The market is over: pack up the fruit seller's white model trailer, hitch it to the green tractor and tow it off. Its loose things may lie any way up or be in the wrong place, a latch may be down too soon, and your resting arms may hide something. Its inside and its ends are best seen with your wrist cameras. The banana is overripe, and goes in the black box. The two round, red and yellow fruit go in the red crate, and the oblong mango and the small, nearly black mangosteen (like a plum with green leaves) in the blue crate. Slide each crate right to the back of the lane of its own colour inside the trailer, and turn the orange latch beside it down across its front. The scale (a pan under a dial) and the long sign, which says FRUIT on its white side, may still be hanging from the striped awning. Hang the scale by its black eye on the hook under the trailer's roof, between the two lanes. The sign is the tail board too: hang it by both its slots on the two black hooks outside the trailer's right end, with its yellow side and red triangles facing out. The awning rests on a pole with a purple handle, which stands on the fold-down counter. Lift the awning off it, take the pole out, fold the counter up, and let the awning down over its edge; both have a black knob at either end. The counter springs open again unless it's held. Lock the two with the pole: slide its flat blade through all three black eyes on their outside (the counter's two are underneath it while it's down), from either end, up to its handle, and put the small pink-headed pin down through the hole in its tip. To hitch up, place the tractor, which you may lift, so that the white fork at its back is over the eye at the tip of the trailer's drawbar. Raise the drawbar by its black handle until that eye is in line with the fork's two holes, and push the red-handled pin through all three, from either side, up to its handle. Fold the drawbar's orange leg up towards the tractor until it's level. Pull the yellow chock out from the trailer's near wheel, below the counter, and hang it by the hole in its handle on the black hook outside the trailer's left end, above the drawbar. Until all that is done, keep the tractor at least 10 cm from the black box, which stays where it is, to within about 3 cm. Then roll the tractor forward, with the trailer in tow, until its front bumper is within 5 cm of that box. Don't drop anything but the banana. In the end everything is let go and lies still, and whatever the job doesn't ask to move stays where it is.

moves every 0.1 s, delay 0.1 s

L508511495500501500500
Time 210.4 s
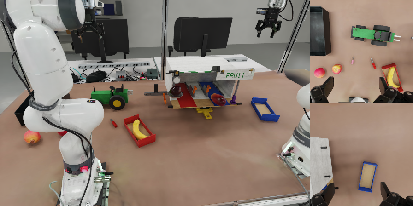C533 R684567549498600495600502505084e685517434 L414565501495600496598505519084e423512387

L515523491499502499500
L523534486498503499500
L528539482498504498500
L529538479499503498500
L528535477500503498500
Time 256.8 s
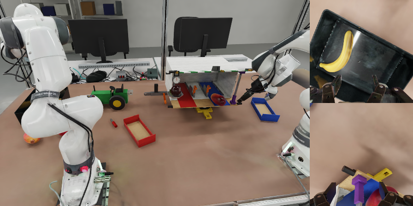C533 R635645484465585538428502430080e677516379 L320637512499600501561501421059e392534422

R491485496508517501500
R486485494509518501500
R479485492509519502500
R475485493509518502500
R474487495508518503500
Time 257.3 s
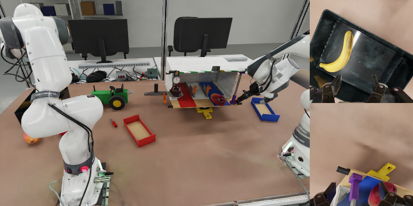C533 R631643480473581551416506446080e674518374 L320637512499600501561501421059e392534422

R475488499508518504500
R476489502508519504500
R473487504510520506500
R470484504511520507500
R466480506513519508505e460530472
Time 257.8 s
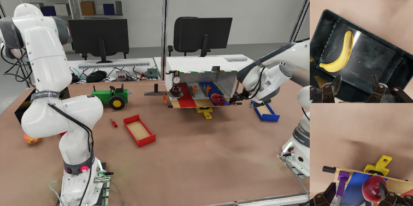C533 R621643477481577560407505464080e663523370 L320637512499600501561501421059e392534422

R464476509515519509505
R465474513514514507500
R467473515513509504500
R480478513510506503500
R491482510508505502500
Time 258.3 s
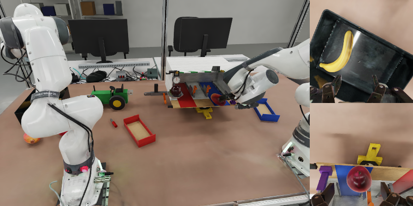C533 R608639478483571569403501476084e652528367 L320637512499600501561501421059e392534422

R499486507507505501500
R502487506506504500500
R502487505506504500500
R501487505506504500500
R501487505506504501500
R501488505506504501500
R501488505506504501500
R501488505506504501500
R501488505506504501500
R501488505506504501500
R500488505506503500500
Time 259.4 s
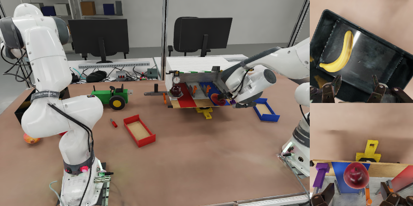C533 R607638479484570570402500478084e651529366 L320637512499600501561501421059e392534422

R500490504505502500500
R500494503504501500500
R501496502
R501498501
hold
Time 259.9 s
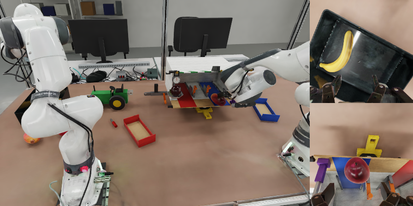C533 R607636480485567573402501479084e650531364 L320637512499600501561501421059e392534422

hold
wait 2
R500508509500502500500
R499516517500504500500
R498523524499504500500
R495526530500503500500
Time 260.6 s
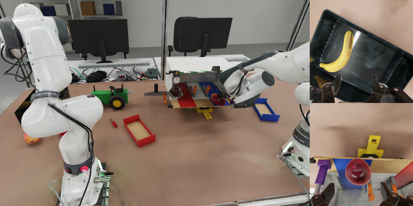C533 R608640482488567573402501483084e645534365 L320637513499600501561501421059e392534422

R494525532
R492523531
R491520528
R490517525
R490510517
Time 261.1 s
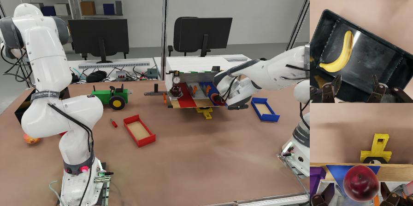C533 R608649493490568573401502485084e633542367 L320637512499600501561501421059e392534422

R491504510
R491500504
R491498500
R491498499
R491497499
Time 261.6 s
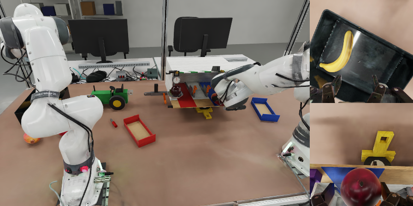C533 R608651496491567574401503485084e629547367 L320637512499600501561501421059e392534422

R492497499
R492497499
R492497499
R492497499
R492497499
R493498499
R495498499
R497497500
R498497500
R499497500
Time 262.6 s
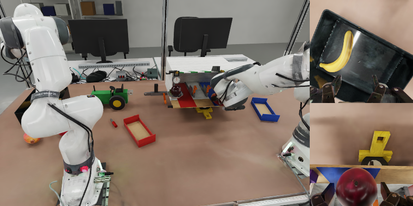C533 R606651496490567574401502484084e629547367 L320637512499600501561501421059e392534422

R499497500
R499497500
R499497500
R499497500
R499498499
R499499499
R500500498
R500500498
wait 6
R502500499
R502500499
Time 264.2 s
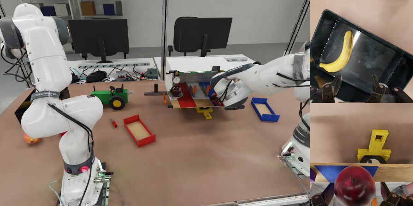C533 R605650496489566574401501484084e629546367 L320637512499600501561501421059e392534422

R502501499
R502501499499500500460
R502501499499500500460
R502501499499500500460
R502501499499500500460
R502502498499500499460
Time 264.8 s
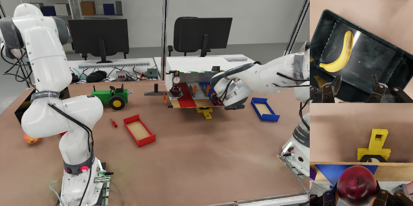C533 R605650496489566574401501484061e629546367 L320637512499600501561501421059e392534422

R502502498499500499460
R502502498499500499460
R502502498
R502502498
R502502498
R502502498
R501491498
R501481498
R501468498
R500459498
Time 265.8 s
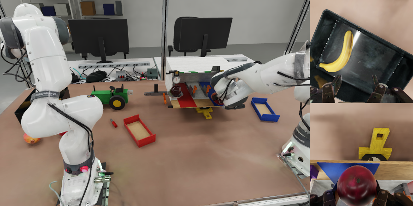C533 R606647496490565575401502485060e631544368 L320637512499600501561501421059e392534422

R500462496
R500469496496499500490
R501482496496499500490
R501490498497499499490
R501495499
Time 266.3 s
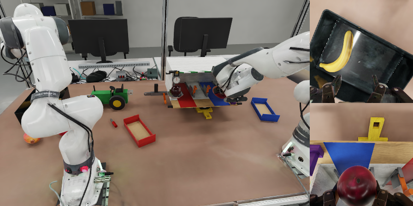C533 R606637495489567574401500485060e638534372 L320637512499600501561501421059e392534422

R501495500
R500494501
R500494502
R499494502
R499494502
R499494502
R499494502
R499494502
R499495502
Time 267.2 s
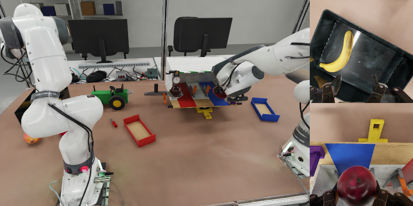C533 R606636495489567574401501485060e640532374 L320637512499600501561501421059e392534422

R499496501
R498497501
R498497500
R498498500
R498498500
R498498501
R498498501
R498498501
R498498501
R498498501
R498498501
R498498501
R498498501
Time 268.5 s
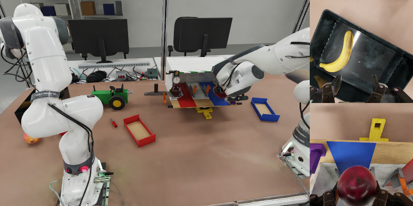C533 R606636495490567574401502484060e640532374 L320637512499600501561501421059e392534422

hold
hold
hold
hold
hold
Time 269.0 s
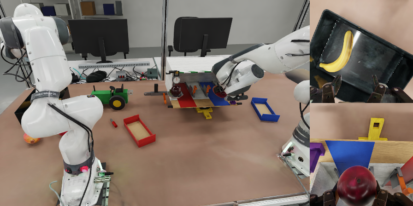C533 R606635495489567573401501484060e642531374 L320637512499600501561501421059e392534422

R503501486
R504501471
R504502449499500501490
R504504430499500503490
R497505426498496505490
R492504429498492506490
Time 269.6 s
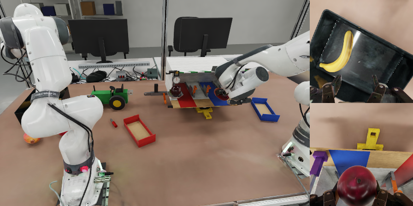C533 R604635479487567573402502481060e649529368 L320637512499600501561501421059e392534422

R484501441498485506490
R478499452499479507490
R468497459499472507490
R461493465502466506490
R456484472506462505490
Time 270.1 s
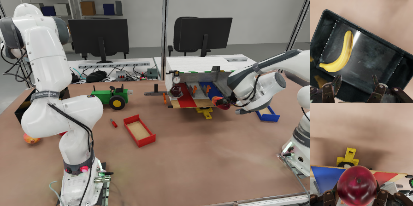C533 R592636458463570561412495452060e666528359 L320637512499600501561501421059e392534422

R454476476510460505490
R452468479513459504490
R452462480516459504490e528537455
R455457480517459502490e523530465
R458455480517460501490
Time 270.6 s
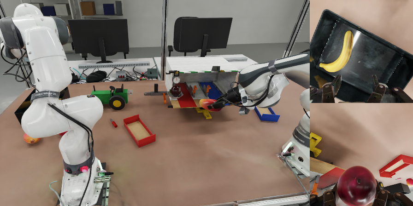C533 R573629448434564539449501414060e676532350 L320637512499600501561501421059e392534422

R466453480517461499490
R473453479517461498490
R485449480518461497490e525506492
R495447480518461496490e528505494
R509446482517462495490
